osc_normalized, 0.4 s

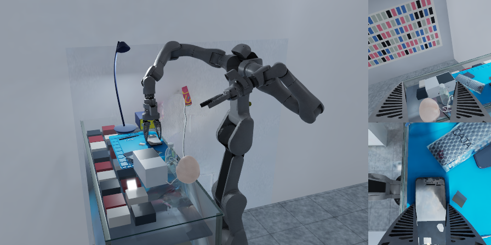R 507 -91 24, 1 21 -98, 100 -1 1, 73. L 353 330 337, 93 -1 -37, -12 -96 -26, 119. Camera 956 1689 793, -32 -88 -34, -94 34 0

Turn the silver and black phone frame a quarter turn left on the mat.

[0.004, 0.002, -0.013, 0.005, -0.004, 0.022, -0.12, 0.000, 0.000, 0.000, 0.000, 0.000, 0.000, -0.98]
